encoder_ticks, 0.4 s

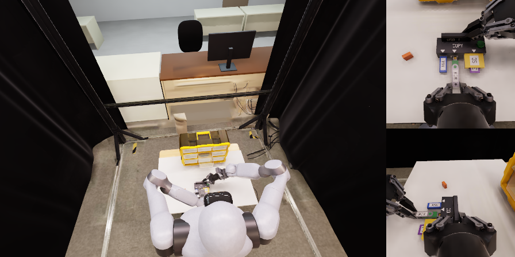R joints 14 52 -95 83 57 10 -28, 415 -6 48, 2 76 -64, 100 -2 0, 13. L joints -6 -72 95 -113 -124 -30 -75, 298 14 18, 42 0 -91, 0 -100 0, 18. Camera -80 74 1383, 63 -3 -78, -9 -100 -3
2209,2638,962,2998,2697,2161,1731,13,1977,1228,3130,757,633,1709,1194,18

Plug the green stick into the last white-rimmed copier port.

2209,2639,961,2998,2697,2160,1731,3,1974,1231,3126,765,628,1718,1201,3
